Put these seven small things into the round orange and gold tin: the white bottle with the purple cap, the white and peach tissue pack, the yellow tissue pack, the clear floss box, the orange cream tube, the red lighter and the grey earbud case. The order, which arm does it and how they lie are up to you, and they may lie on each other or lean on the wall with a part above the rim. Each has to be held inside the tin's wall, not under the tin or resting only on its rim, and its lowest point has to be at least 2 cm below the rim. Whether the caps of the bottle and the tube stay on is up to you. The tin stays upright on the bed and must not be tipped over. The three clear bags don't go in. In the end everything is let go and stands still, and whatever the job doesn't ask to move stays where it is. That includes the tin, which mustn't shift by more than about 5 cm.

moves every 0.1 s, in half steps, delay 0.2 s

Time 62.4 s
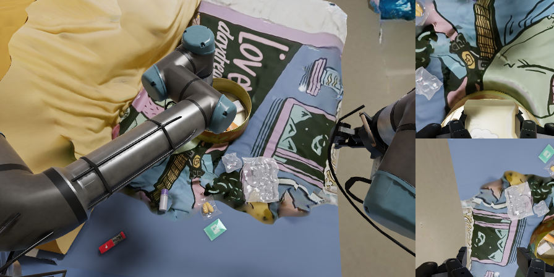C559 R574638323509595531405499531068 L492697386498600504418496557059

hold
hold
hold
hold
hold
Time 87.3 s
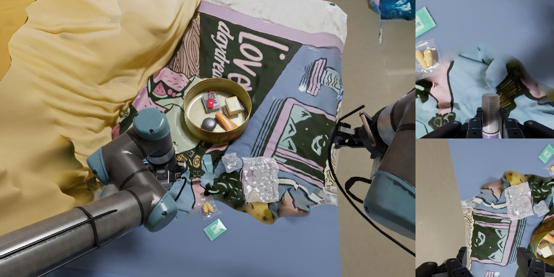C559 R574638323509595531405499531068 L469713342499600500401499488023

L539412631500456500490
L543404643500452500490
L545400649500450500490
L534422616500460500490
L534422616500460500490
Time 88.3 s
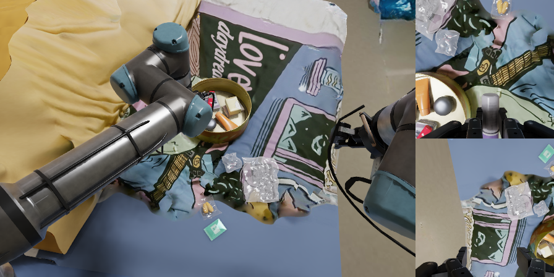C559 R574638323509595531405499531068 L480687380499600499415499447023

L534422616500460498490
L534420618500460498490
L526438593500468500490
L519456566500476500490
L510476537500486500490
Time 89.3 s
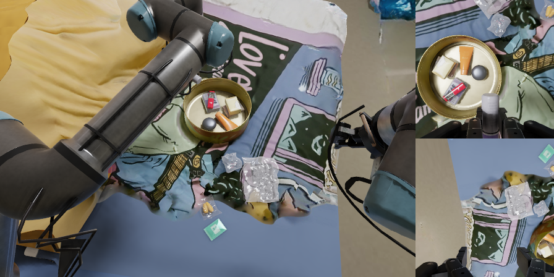C559 R574638323509595531405499531068 L487671403500600499433499426023

hold
hold
L505526507502496500490
L513594526502480500490
L521684544502460500490
L524776557500440500490
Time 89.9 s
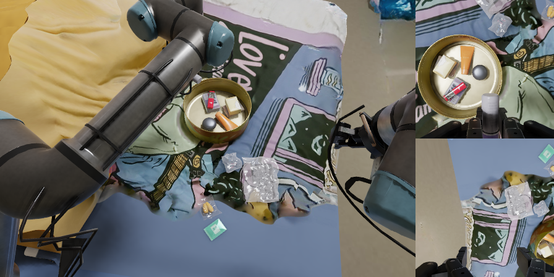C559 R574638323509595531405499531068 L487673404500600500434500424023

L519742546500446500490
L510774539500438500490
L503702524500456500490
L496710516500454500490
L493678509500460500490
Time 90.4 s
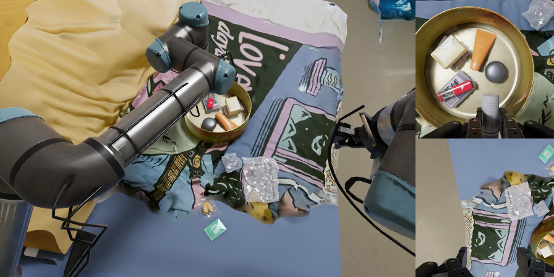C559 R574638323509595531405499531068 L491709411500600500458500409023

L491632505500470500490
L494586501500480500490
L494548499500490500490
L496524500
L498512500
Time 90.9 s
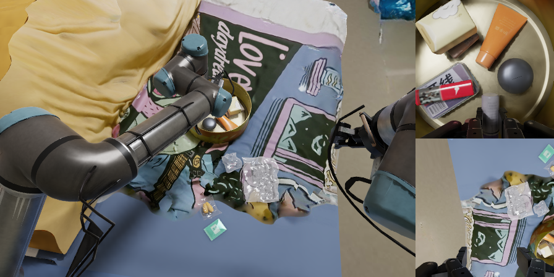C559 R574638323509595531405499531068 L490729412500600500473500404023

L498506500
hold
hold
hold
hold
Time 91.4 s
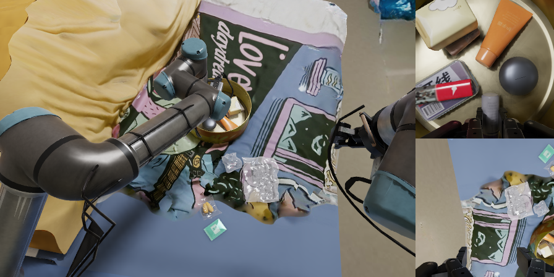C559 R574638323509595531405499531068 L490731412500600500474500403023

hold
hold
L502496500
L502496502
L502496502
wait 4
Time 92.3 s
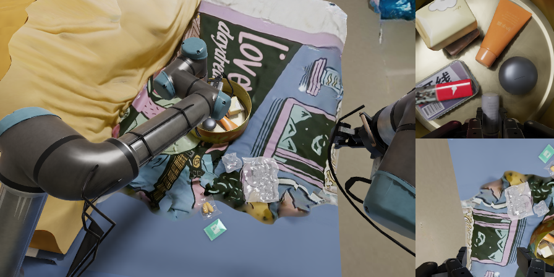C559 R574638323509595531405499531068 L490731412500600500473500404023

L500500500500500500517
L500500500500500500517
L500500500500500500517
L500498500500500500517
L500452500500500500513
L500404500
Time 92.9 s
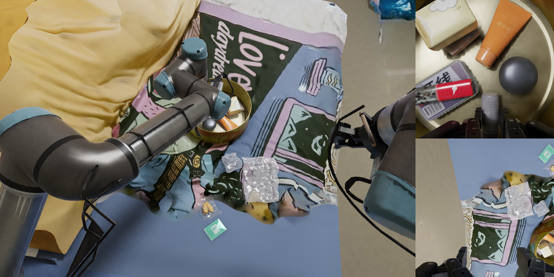C559 R574638323509595531405499531068 L490731412500600500473500404040

L500358500
L500328500
L516316504
L516356502
L532356505
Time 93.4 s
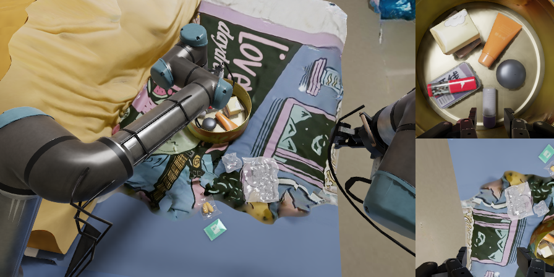C559 R574638323509595531405499531068 L490714413500600500473500404040

L544354507
L553340510
L543378509
L530418505
L516456502
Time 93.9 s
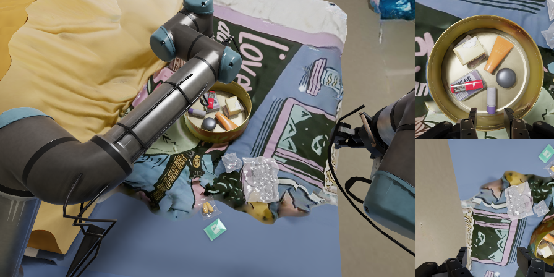C559 R574638323509595531405499531068 L496690414500600500473501404040

L508480501
L504494498
hold
L500506500
L500506500
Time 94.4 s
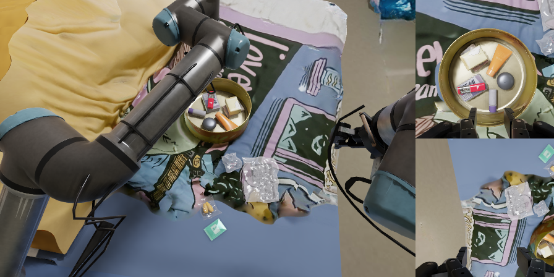C559 R574638323509595531405499531068 L498684415500600500473500404040

L500506500
L498504500
hold
hold
hold
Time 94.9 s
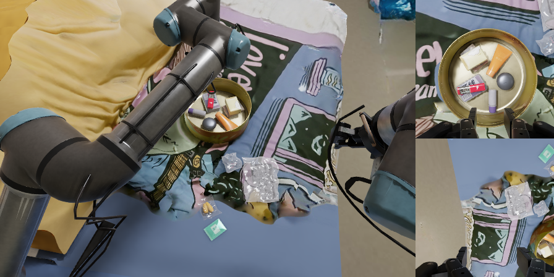C559 R574638323509595531405499531068 L498684414500600500474500404040

L500496500
L500494500
L500494500
L500496500
hold
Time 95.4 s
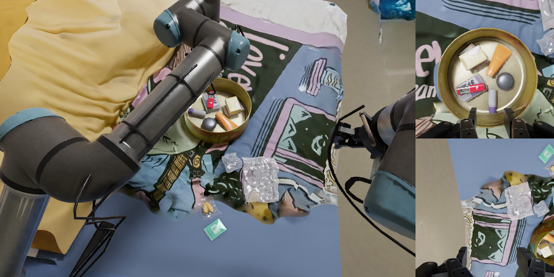C559 R574638323509595531405499531068 L498685414500600500474500404040

hold
hold
hold
hold
hold
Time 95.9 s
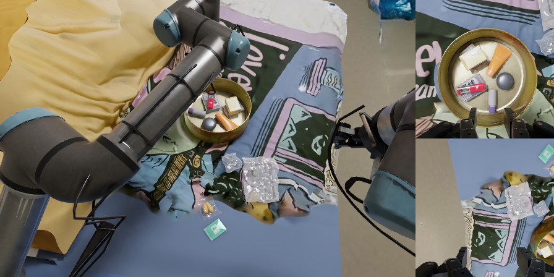C559 R574638323509595531405499531068 L498684414500600500474500404040

hold
hold
hold
hold
hold
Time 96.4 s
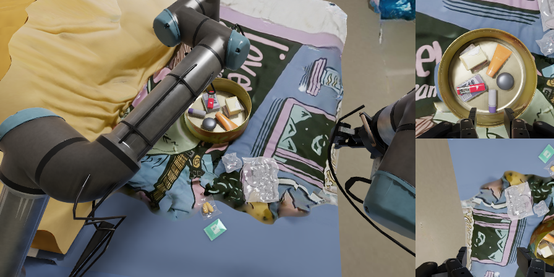C559 R574638323509595531405499531068 L498684414500600500473500404040

hold
hold
hold
